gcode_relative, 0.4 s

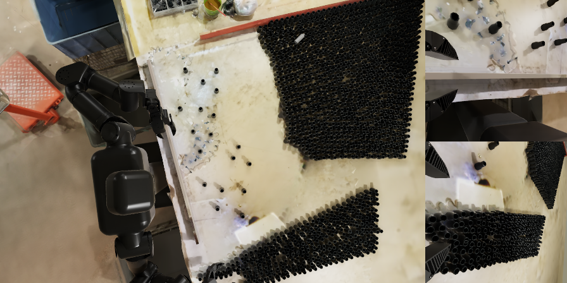R 370 -451 142, 76 29 -58, 36 -93 0, 94. L 168 212 87, 8 -58 -81, -99 -12 -2, 47. Camera 365 84 1476, 1 4 -100, 99 -15 0

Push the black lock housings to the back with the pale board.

T2 G91 G1 X-0.7 Y-5.6 Z-5.3 A0.1 B0.1 C0.3 S46.3
